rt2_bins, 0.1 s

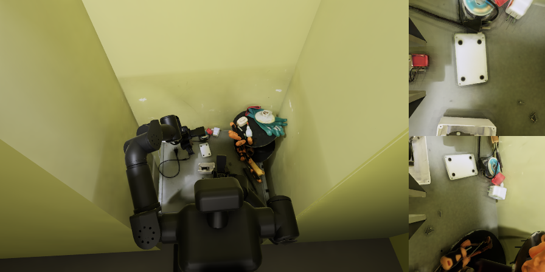R 372 -57 104, 75 -10 -66, -12 -99 1, 23. L 506 102 76, 3 -27 -96, -99 -11 0, 55. Camera -171 35 1303, 53 -1 -85, -5 -100 -2

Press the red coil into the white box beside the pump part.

0 126 117 132 126 123 118 198 127 127 128 127 128 129 121
